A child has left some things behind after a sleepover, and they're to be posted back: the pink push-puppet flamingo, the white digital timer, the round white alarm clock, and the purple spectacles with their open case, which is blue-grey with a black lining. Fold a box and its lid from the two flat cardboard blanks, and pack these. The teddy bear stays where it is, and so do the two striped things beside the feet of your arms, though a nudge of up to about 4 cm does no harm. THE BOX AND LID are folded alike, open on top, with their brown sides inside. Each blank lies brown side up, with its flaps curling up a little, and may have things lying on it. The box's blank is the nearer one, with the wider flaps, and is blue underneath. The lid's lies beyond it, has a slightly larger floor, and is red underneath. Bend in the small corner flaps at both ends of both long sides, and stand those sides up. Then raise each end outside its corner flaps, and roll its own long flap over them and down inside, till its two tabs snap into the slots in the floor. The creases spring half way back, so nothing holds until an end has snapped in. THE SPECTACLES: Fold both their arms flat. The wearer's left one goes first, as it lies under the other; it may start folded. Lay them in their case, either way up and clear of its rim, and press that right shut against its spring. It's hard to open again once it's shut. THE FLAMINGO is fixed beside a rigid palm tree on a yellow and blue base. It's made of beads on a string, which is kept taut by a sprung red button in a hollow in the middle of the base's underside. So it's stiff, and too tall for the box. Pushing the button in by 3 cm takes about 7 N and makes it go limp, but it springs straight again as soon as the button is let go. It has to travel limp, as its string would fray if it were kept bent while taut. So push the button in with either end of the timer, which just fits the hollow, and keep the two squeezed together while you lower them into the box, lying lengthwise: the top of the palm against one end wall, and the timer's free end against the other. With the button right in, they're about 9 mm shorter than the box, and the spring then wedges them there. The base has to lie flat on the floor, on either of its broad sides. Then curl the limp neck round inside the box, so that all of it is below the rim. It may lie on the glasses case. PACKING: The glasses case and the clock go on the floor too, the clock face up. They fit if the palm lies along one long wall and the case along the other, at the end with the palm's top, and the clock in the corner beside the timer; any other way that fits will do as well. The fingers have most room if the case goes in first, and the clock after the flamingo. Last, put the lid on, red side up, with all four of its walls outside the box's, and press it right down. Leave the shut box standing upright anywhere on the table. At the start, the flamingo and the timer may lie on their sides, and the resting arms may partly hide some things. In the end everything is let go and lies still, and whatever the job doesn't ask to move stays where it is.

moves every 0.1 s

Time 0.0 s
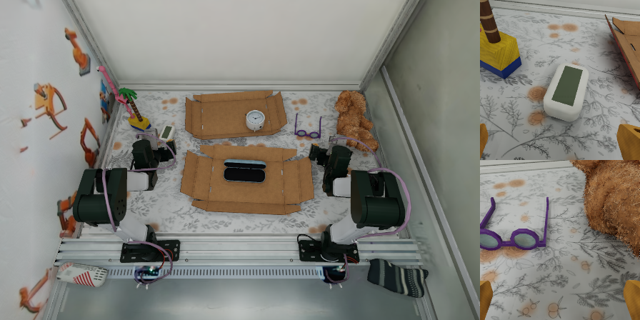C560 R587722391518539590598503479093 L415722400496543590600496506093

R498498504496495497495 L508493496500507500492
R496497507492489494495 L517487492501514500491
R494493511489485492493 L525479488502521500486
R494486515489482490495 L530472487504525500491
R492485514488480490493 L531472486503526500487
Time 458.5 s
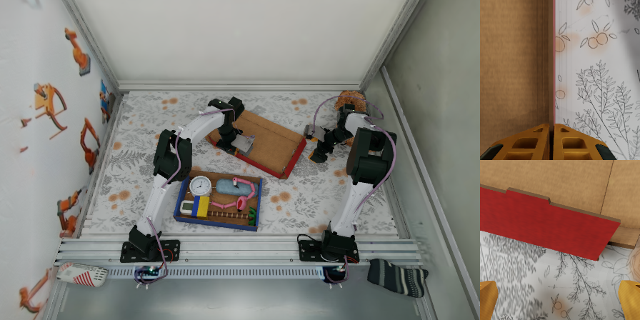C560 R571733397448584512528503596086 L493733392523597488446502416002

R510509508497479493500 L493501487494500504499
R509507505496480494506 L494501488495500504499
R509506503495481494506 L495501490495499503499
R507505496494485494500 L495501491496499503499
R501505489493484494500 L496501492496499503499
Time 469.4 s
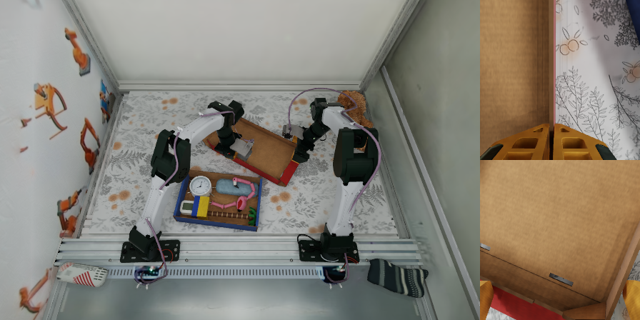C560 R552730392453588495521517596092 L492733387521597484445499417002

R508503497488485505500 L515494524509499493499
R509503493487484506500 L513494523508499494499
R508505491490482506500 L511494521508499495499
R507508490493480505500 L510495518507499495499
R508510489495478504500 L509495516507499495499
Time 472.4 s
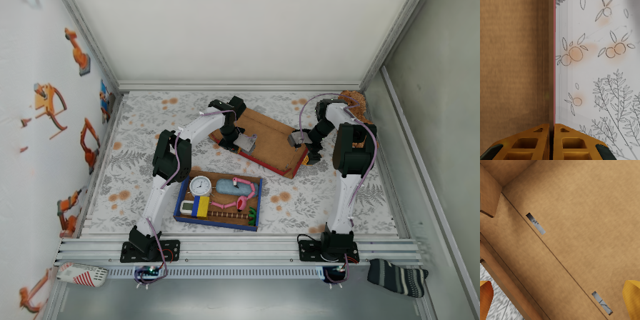C560 R555732389450584479469505595092 L496732394527596494447510416002

R504503506503499497500 L498499496
R504503506503499497500 L498499496
R504503506503499497500 L498499496
R504503506503499497500 L498499496
R504503506503499497500 L498499496
R503503506503500498500 L498500496
R502502505 L498500496
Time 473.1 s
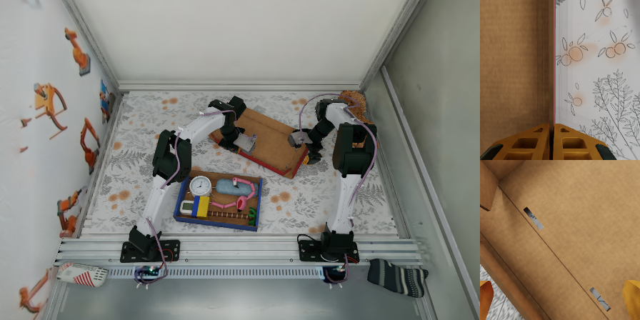C560 R556733390452585481469504595092 L496732394527596494447510416002

R501501503 L498500496
R501501502 L498500496
L498499496
L498499496
L498500496
R505490502499503498500 L498500495
R509480504499506497500 L497500494498501502499
R512470506499508497500 L496501493497501502499
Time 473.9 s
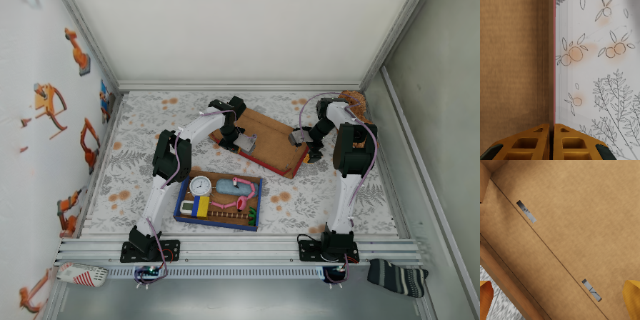C560 R557731392453587484470502595092 L496732394527596494447510416002

R514464503497510496500 L495501493497501502499
R518472509498508497500 L492503489494501504499
R521482517499505498500 L489504485492501506499
R524493523499502500500 L486505483490501507499
R524507523496500500500 L485508481489501508499
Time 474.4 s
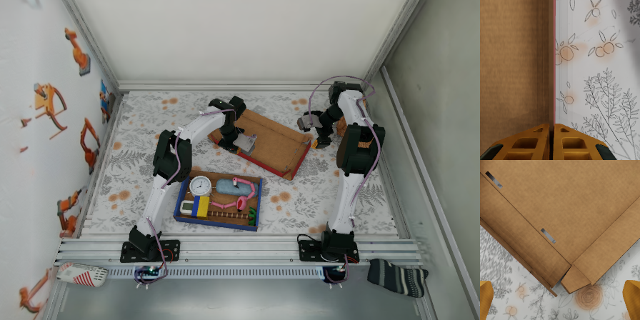C560 R566719404455589496478493597092 L495732392525596490446506416002

R516518509492499501500 L486508483491500507499
R506527496489498501500 L488507486492500506499
R499529488489498501500 L490505489494500505499
R497524491491498501500 L491505491495500504499
R497528492491498501500 L492505492496500504499
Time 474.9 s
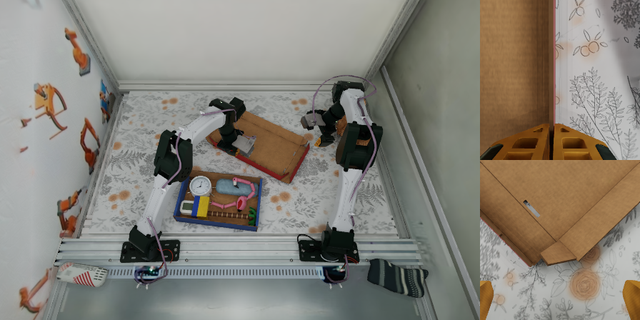C560 R570723406455589493477495597092 L494732390522597487445501416002

R496531492491498501500 L492505493496500504499
R496533492491498501500 L492505493496500504499
R496529492492499500500 L492505493496500504499
R496528493493499500500 L492505493496500504499
R496527495493499500500 L492505493496500504499
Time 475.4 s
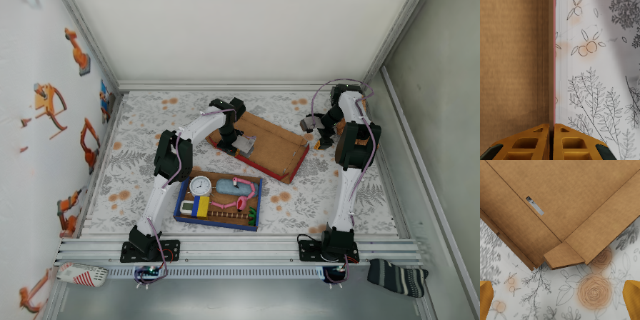C560 R570727405455589490476499597092 L493733390522597485445500416002

R497528496493499500500 L493504494497500503499
R496529495493499501500 L494503496498500503499
R496528496494499501500 L496501498
R496525496495499501500 L496501499
R496523495494499501500 L496501500
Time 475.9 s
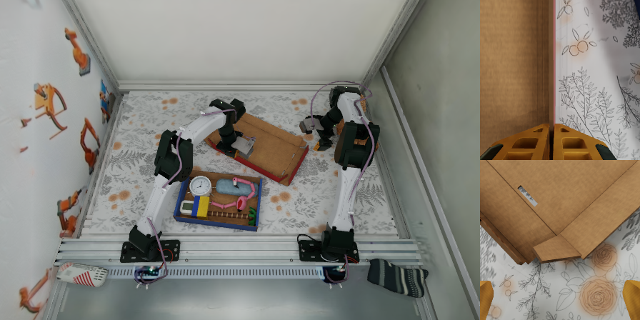C560 R570730405455589489476500597092 L493733388520596483445497416002

R496522494494499501500 L497501500
R496521494494499501500 L497501500
R496520495494499501500 L497501500
R496520495494499501500 L497501500
R496520495494499501500 L497501501
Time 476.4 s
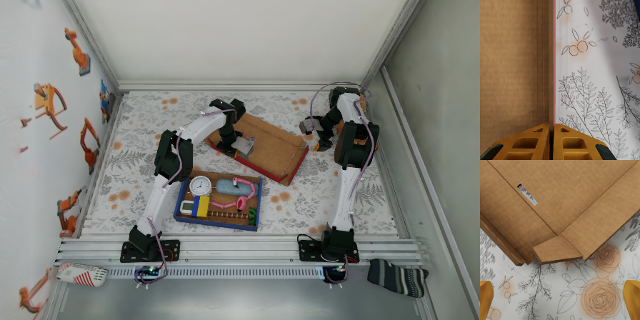C560 R570732405455588488476501597092 L493733388520596483445497416002

R496518495495499500500 L497501500
R496517495495499500500 L497501500
R497514496496499500500 L497502500
R497512496496499500500 L497502500
R497512496497499500500 L497501500
R497512496497499501500 L497502500
R497512496496499501500 L497502500
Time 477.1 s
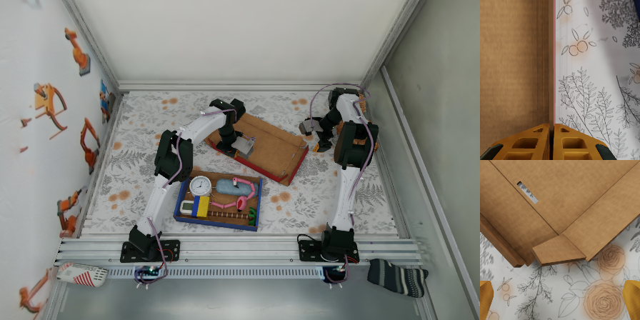C560 R570733405455588487475502597092 L493733388520596483445497416002

R496512496496499501500 L497502500
R497512496496500501500 L497502500
R497511496496500500500 L497502501
R497510496497500500500 L497502500
R497510496497500501500 L497502500
R497510496497500501500 L497502500
R497510496496500500500 L497501500
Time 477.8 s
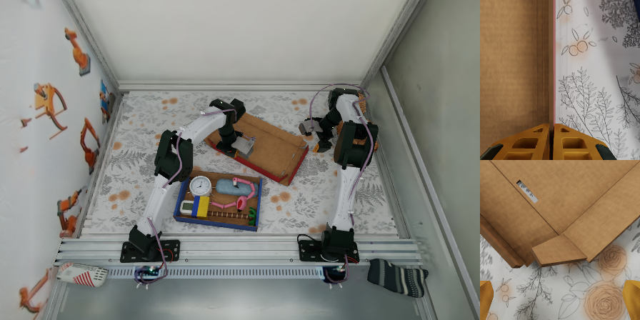C560 R570734405455588487475502597092 L493733388520596483445497416002

R496510496496500500500 L497501500
R497509496496500501500 L497501500
R497509496497500501500 L497502500
R497509496496500500500 L497502500
R497509496496500500500 L497501500
R494511495497499501500 L497501500
R492512495499499501500 L497502500
R490513494 L497501501
R488510495501499502500 L497502501499500502499
R487504500504499502500 L497502501
R487499501506499502500 L498501501
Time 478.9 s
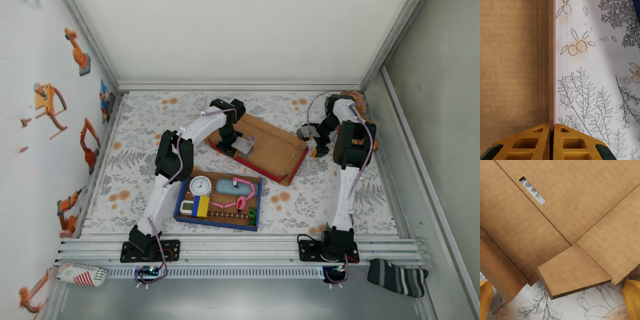C560 R568740402454588484474504597092 L492733388520596482445496416002

R489494503506500502500 L498501501
R489493503504500502500 L498500501
R491492503503500502500 L498501501
R491492502 L498501501
R492492501 L498501501
R492492501 L498501501
R492492501 L498501501
R492492501 L498501501
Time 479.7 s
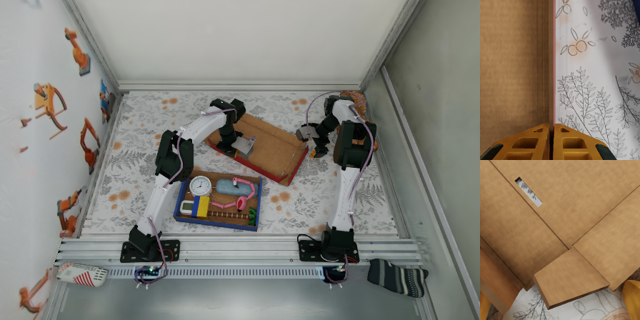C560 R568740403455588486474502596092 L492733388519596482445495416002

R492492501 L498501501
R492492501 L498501501
R493492501 L498500501
R493492501
R494492501
R494492501
R494492501
R494492501
R494492501
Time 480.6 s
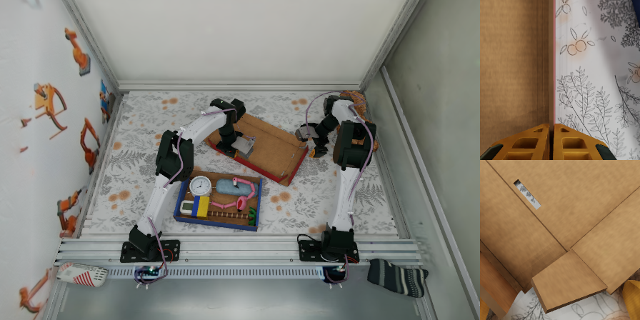C560 R567740403454588487473501596092 L492733388519596482445495416002

R494493501
R496494501
R498497500
R500499500
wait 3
R497499499 L500500501
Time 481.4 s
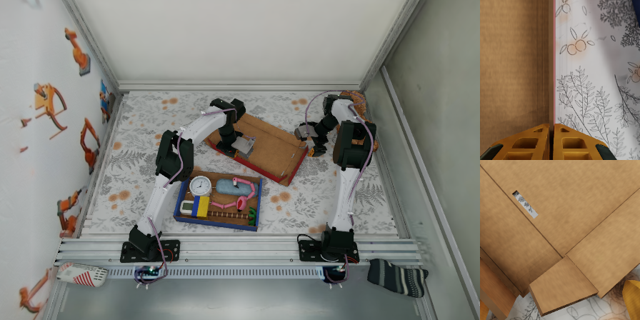C560 R566738403453588488474499596092 L492733388519596482445495416002

R494498498 L501500502
R491498498499499500500 L501500502
R489498498 L502500502
R490497496500499501500 L503500504502500498499
R492497493 L505500505503500497499
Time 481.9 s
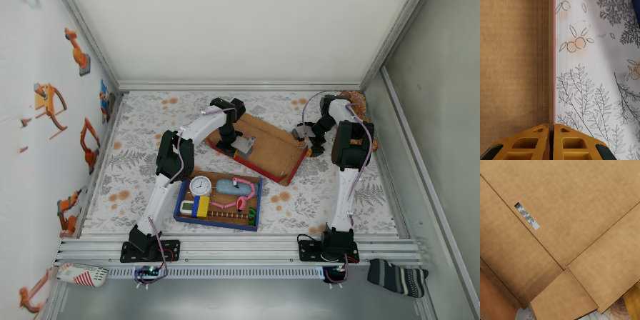C560 R563738402454588487473500596092 L492733388518596481445494417002

R492496490501500503500 L508499507504500496499
R491496489501499503500 L509499508505499496499
R491497490500499504500 L509499508504499496499
R490497489498499504500 L511498510505499495499
R489497487497499505500 L512498511506499494499
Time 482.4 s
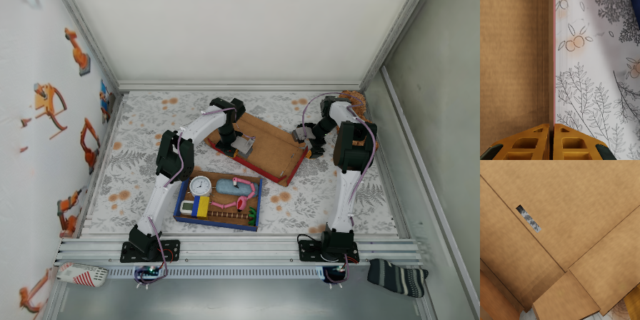C560 R563737401454588491474496596092 L492733388518597481444494417002

R488497486497498505500 L513498512506498494499
R487497484496498505500 L514497513507498494499
R486497483496498506500 L515497515507498493499
R486497483495498506500 L516497516508498493499
R486497484495498505500 L516497516508498493499
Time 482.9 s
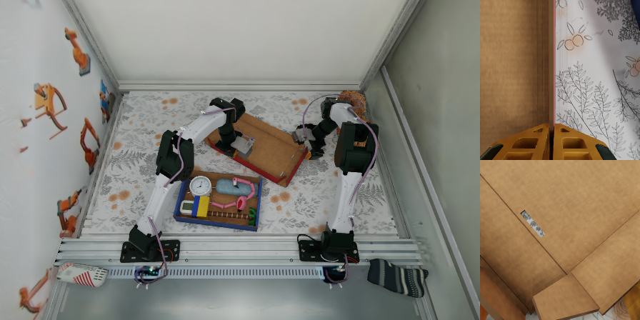C560 R562737400452588492474494596092 L491733388518597481443494418002

R487498486495498505500 L515497515508498493499
R488498486495498505500 L515497515507498494499
R488498487495498505500 L515497514507498494499
R488498487495498505500 L515497515507498494499
R488498487495498505500 L515497516508498493499
R488498487495498505500 L516497516508498493499
R488498487495498505500 L516497516508498493499
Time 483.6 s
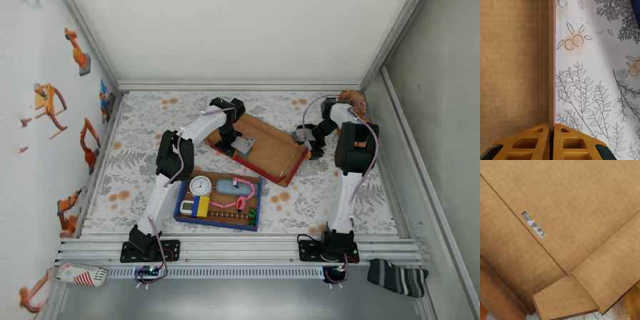C560 R562737399452588493474494596092 L491733388518597481443494418002

R488498487494498505500 L515497515507498494499
R488499488495498504500 L515497515507497494499
R489499488495498504500 L515497515507497493499
R489499488495498504500 L516497516508497493499
R489499488495498504500 L516497515508497493499
R489499488495498504500 L515497515507497494499
R489499488495498504500 L515497515507497494499
R489499489495498504500 L515497515507497493499
R490499489495498503500 L516497515507497493499
